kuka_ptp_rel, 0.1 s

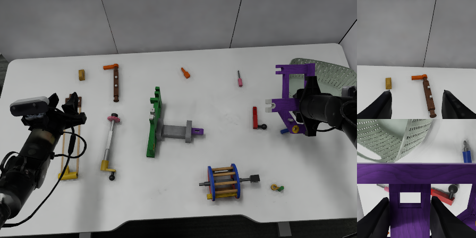R joints -1 88 -55 3 30 87, 377 -306 162, 53 3 -85, -85 1 -53, 34. L joints 3 73 -31 19 -20 -21, 381 286 235, 94 -9 -34, -6 -99 10, 43. Camera 14 11 861, 43 0 -90, -4 -100 -2

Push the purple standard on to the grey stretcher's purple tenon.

R: PTP_REL {A1 2.85, A2 -0.19, A3 -0.02, A4 2.77, A5 -3.42, A6 -0.42}
R: GRIP(0.0)
L: PTP_REL {A1 -1.53, A2 0.24, A3 -0.09, A4 3.78, A5 -3.79, A6 -2.43}
L: GRIP(42.3)
